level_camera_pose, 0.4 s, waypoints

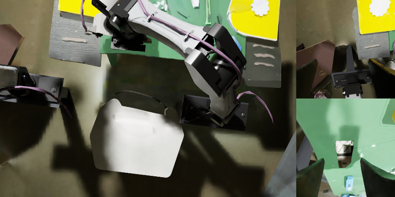R 56 835 195, 5 100 -3, 10 3 100, 61. L -269 553 316, 12 89 44, 96 1 -28, 87. Camera 1374, 9 100 0, 100 -9 0
R514709299505600497510503600061 L433638329512589544596501472087

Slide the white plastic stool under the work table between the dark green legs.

R503701285503600500492500600061 L456646317522594527576501435087
